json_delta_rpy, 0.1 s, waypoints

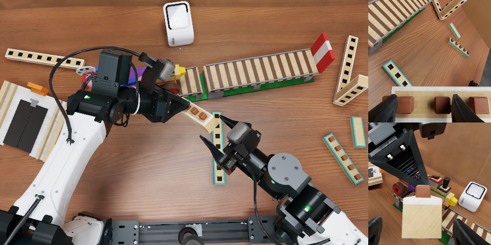R 216 -43 268, 71 69 -14, 70 -71 11, 57. L 292 31 243, 16 -84 -52, -61 -50 61, 45. Camera 22 33 910, 31 -2 -95, -3 -100 1

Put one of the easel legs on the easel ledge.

{"right": {"position": {"x": 13.8, "y": 11.9, "z": -2.2}, "rotation": {"roll": -0.6, "pitch": 0.1, "yaw": -1.0}}, "left": {"position": {"x": 0.1, "y": 0.1, "z": -1.0}, "rotation": {"roll": -0.2, "pitch": -0.2, "yaw": -0.7}, "grip": 0.00}}
